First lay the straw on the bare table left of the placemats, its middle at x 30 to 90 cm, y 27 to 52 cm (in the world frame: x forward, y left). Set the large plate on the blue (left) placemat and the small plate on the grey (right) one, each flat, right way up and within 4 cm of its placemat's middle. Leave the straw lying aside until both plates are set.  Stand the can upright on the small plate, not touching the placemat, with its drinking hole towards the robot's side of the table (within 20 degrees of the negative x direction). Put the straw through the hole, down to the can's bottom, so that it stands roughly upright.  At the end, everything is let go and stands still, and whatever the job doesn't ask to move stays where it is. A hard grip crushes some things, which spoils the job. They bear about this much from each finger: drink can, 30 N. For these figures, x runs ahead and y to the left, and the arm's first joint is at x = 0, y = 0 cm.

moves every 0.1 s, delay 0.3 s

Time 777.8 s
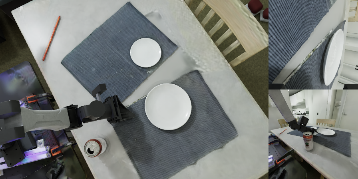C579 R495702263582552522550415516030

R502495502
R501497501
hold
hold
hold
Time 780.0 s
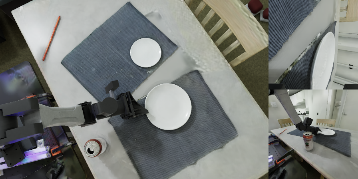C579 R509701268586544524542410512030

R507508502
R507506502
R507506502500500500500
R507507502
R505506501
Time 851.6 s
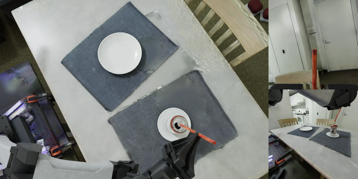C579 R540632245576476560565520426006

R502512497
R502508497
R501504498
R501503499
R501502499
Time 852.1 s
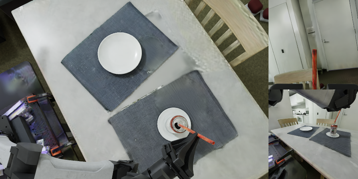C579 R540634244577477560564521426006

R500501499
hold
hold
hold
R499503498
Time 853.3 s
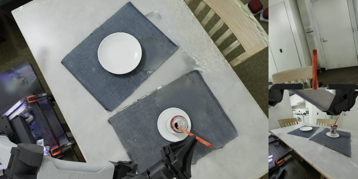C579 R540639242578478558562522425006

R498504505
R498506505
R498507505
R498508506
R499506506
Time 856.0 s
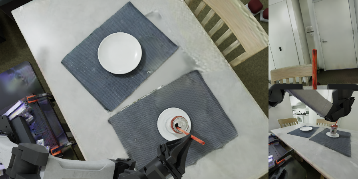C579 R539645244577476559563515424006

R495537506493500496495
R495532504495500498495
R497525503497500499495
R497521502498500501495
R498514502
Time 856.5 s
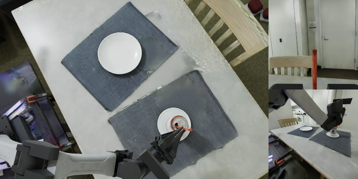C579 R537660249575479562564503424006

R498509501
R498505501
R498504501
R498504501
R498503501
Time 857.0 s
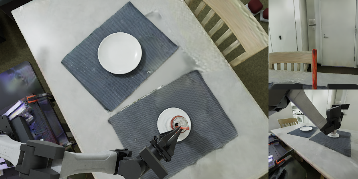C579 R536666250575480563564502423006

R499502501
hold
hold
hold
R499501500501500501535
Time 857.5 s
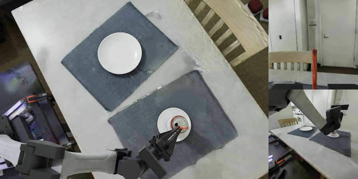C579 R536666250575480563564502423006

R499501500501500501535
R500501500501500501530
R501498500500500500509
R501497500
R501497500
R501497500
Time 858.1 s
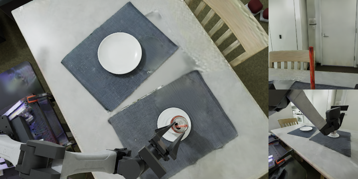C579 R536668250575481563564502423042

R501497500
R491492495500498497500
R480488491499496495500
R469485481499496496500
R461478473499497496500
R461461464499500494500
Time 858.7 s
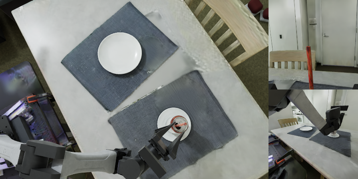C579 R535668250575481564565502424041

R463453462499501494500
R469453469499501493500
R473458476499500494500
R479467482499501495500
R483475485500501496500
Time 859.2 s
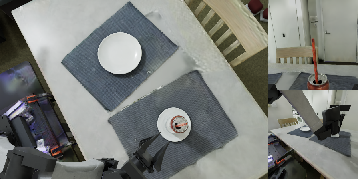C579 R522668240575484565566505425041

R489479489500501496500
R492480492499501496500
R494480495499501496500
R495480496499501496500
R495479496499501495500
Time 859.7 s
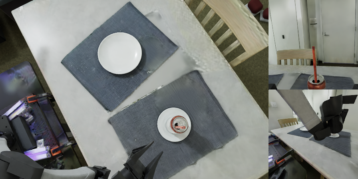C579 R516663234575483564565505424041

R496479496499501495500
R496481496499501495500
R498486497499500496500
R499495498
R500502500
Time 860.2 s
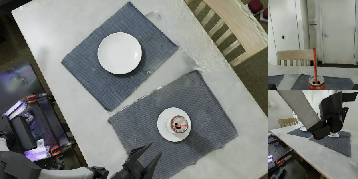C579 R515660234575482564565504424041

R500505501
R501504501
R501504500
R501504500
R501504500
R501504500
R501504500
R501504500
R501504500
R501504500
R501504500
R501503500
R501503500
R501503500
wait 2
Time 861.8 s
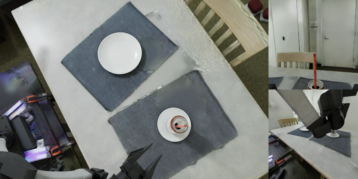C579 R515657233574480564565501424041

hold
R500498500
hold
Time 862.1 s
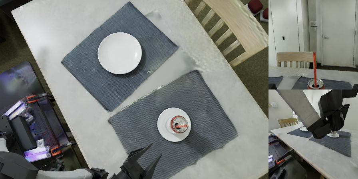C579 R515658233574480564565502424041

done
